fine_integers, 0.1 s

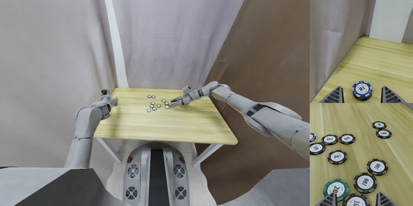R 482 -136 26, 22 74 -64, 96 -29 -1, 51. L 469 369 81, 83 26 -50, 30 -96 0, 51. Base. Camera -109 25 571, 74 -1 -68, 0 -100 1
48220,-13636,2599,-19702,-14613,-9254,5124,46879,36937,8095,-25672,-3885,-14874,5117,0,0,0

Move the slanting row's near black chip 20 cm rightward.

47818,-13243,1768,-19670,-14636,-9136,5242,46881,36950,8106,-25678,-3899,-14858,5204,-8,0,-3
